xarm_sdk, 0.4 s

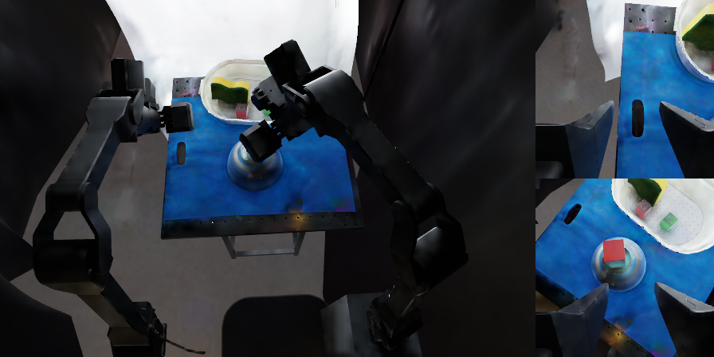R 373 -40 215, 37 26 -89, 58 -82 0, 44. L 466 230 130, 51 -3 -86, 3 -100 5, 43. Camera -15 -3 817, 42 -2 -91, -6 -100 -1
right.set_servo_cartesian([373.5, -40.2, 215.2, -179.8, -26.6, 35.0])
right.set_gripper_position(433)
left.set_servo_cartesian([466.3, 230.3, 130.2, 176.5, -30.7, 3.6])
left.set_gripper_position(428)

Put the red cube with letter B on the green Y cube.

right.set_servo_cartesian([347.9, -98.2, 224.0, -180.1, -26.6, 29.1])
right.set_gripper_position(431)
left.set_servo_cartesian([466.5, 230.0, 130.5, 176.4, -30.8, 3.6])
left.set_gripper_position(436)
